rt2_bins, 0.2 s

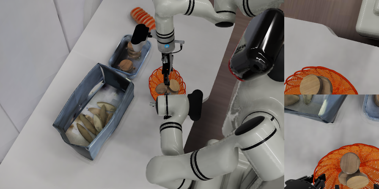R 305 -132 116, -16 10 -98, 18 -98 -13, 61. L 270 -50 40, 13 -46 -88, -25 84 -48, 16. Camera 98 595 1227, 20 -47 -86, -92 -39 0

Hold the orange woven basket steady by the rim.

0 128 128 128 128 128 129 0 128 128 128 128 127 129 245
